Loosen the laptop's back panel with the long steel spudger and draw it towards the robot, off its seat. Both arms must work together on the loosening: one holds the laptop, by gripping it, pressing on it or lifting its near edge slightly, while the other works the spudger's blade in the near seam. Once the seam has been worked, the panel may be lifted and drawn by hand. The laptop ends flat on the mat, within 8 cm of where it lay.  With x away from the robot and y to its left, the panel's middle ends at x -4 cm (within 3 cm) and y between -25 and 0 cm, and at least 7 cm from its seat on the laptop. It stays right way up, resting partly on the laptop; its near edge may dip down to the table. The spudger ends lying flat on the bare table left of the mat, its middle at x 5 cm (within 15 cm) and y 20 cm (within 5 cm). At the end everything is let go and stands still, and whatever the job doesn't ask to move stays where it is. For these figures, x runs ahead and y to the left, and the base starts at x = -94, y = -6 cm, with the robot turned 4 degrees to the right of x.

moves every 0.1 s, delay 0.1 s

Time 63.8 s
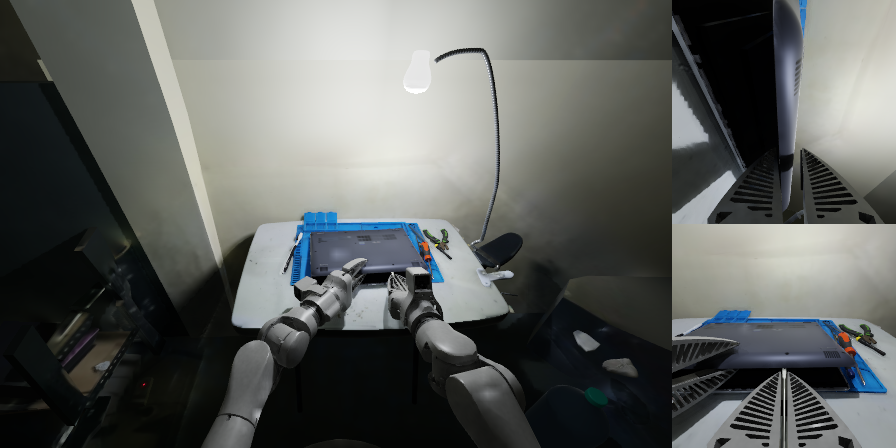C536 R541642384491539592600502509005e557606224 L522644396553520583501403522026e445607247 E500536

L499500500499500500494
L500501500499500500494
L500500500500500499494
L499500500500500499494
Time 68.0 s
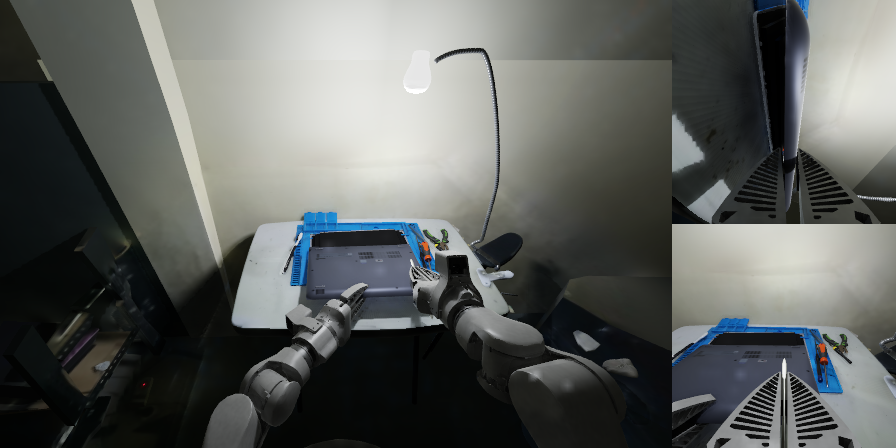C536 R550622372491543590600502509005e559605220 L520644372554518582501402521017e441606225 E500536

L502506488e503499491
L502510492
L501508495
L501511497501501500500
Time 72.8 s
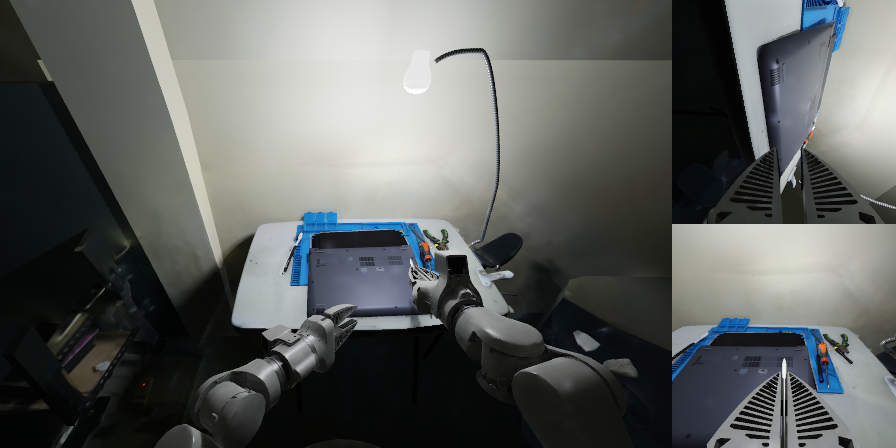C536 R550622372491543590600502509005e562605221 L512643352554539574501411546029e440601208 E500536

L501497500
L501498500
L501498500
L501497500
L501497500
L501498500
L501498500
L501497500
L501497500
L501498500
L501498500
L501497500
L501497500
L501498500
L501498500
L501497500
L501497500
L501498500
L501498500
L501497500
L501497500
L501498500
L501498500
R494501501499500500496 L495496500500499500500
R488502503499499500496 L489495499500498501500
R484504503499497500496 L486495499500497501500
R486504502 L486496499500497501500
R484504502499498500496 L486496499500497501500
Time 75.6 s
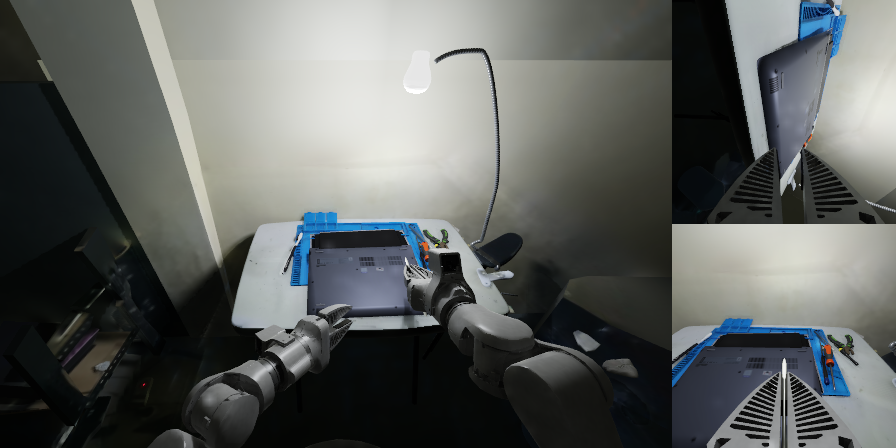C536 R545622373489544589599502511005e562606223 L507642352552540575501411546029e440600206 E500536

R485504503499498500496 L485496500500497501500
R485505503499498499496 L485496500500496501500
R485505502499498499496 L485495500500496501500
R486504502499497499496 L485496499500497501500
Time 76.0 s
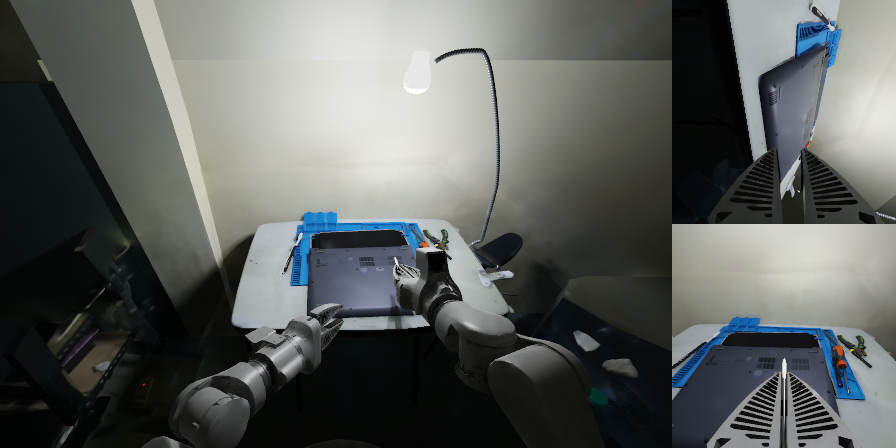C536 R539623375487544589599502514005e561606225 L502641351548541577500412547029e440599203 E500536

R486504503 L485496499500497502500
R484505503500498500496 L485496499500496501500
R485504502500498500496 L484496500501496501500
R485502503500498500496 L484496500501497502500
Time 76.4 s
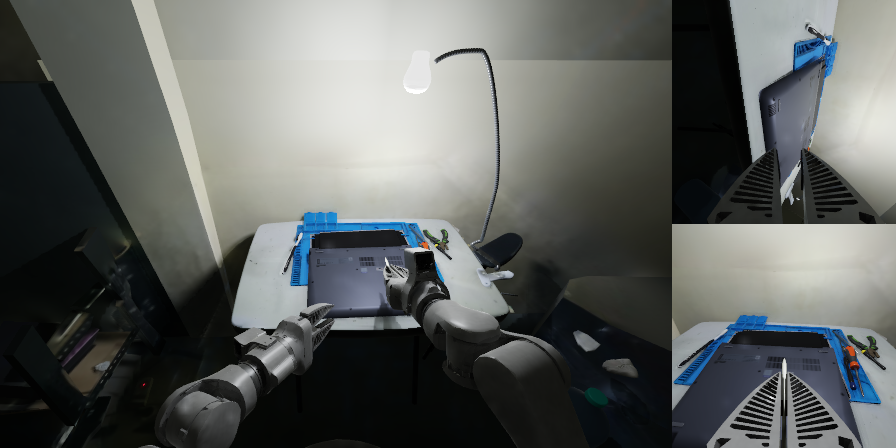C536 R533625376484545588599502517005e560607227 L496640351544542579500412547029e440597201 E500536

R485502504500498500496 L485496500500497502500
R485502504500498500496 L485496500500496502500
R485502504500498499496 L484496500500496501500
R491501502 L489497500
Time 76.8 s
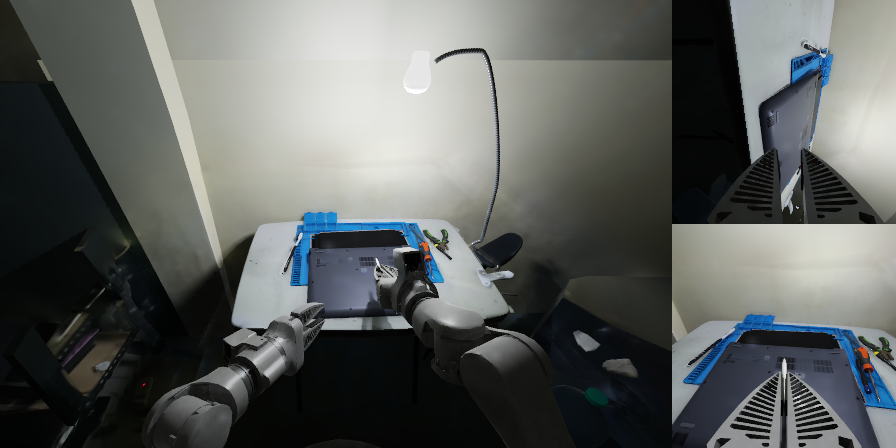C536 R528626377482545588598501520005e559607229 L490639351540543581501412547029e440596198 E500536

R491501502500498500496 L491497500500498501500
R487502503 L488496499500497501500
R483502503500498500496 L484496499500497501500
R485501503500498500496 L484496499500497502500
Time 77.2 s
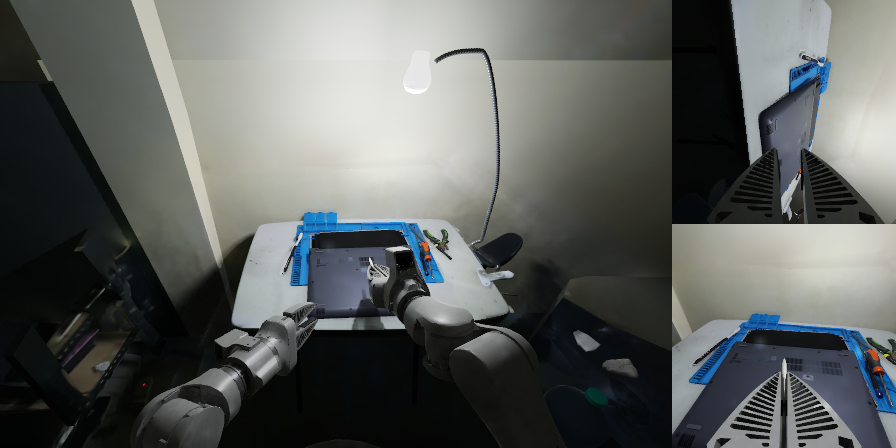C536 R523627378480545587598501522005e559607231 L486638350537544582501412547029e440595197 E500536

R485501504500498500496e501501509 L485495500501497501500
R484502504500498500496 L484496500501496501500
R484502504500497500496 L485495500500496501500
R484502503 L485495500500496502500
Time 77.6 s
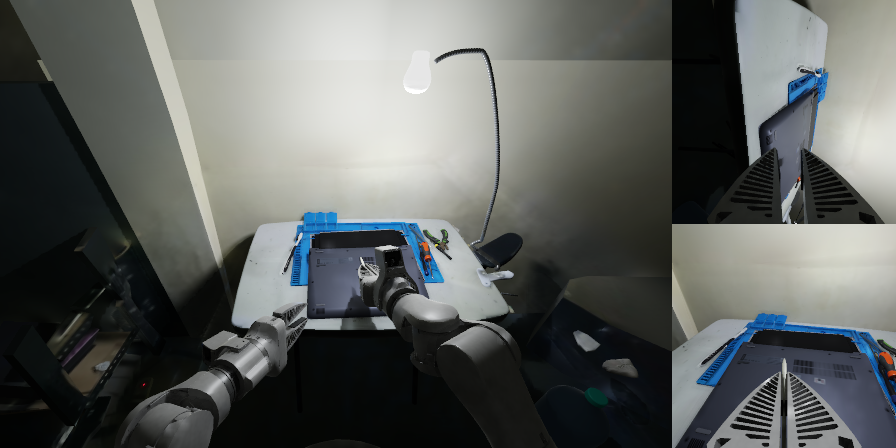C536 R518628380478545586597501524005e558607233 L480637350533544583500412547029e440594195 E500536

R483502503500497500496 L484496499500497502500
R484502503 L484496499500497501500
R483501503500497500496 L485495499500497501500
R484501503 L486495499500496501500
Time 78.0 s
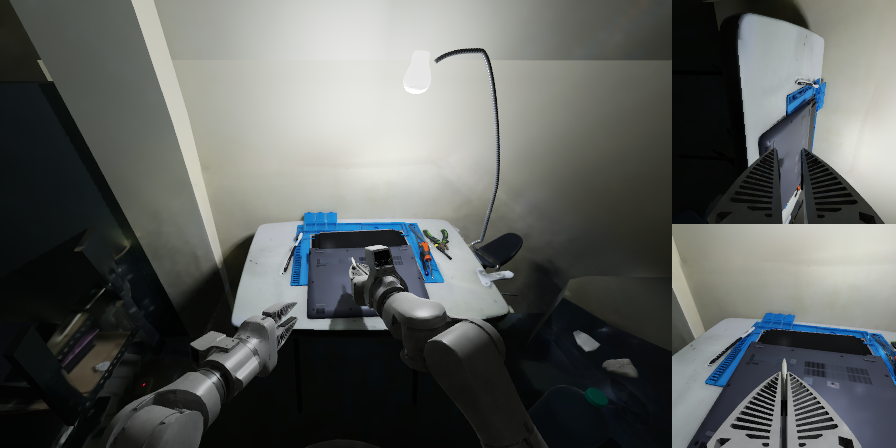C536 R512629381475545586596501527005e557607236 L474636350528546584501412547029e440593193 E500536

R484501503500498500496 L486495499501496501500
R483502503500498500496 L484496499500497502500e496496495
R484502504500498500496 L483496500500497502500e495497496
R485501504500498500496 L485495500501497501500
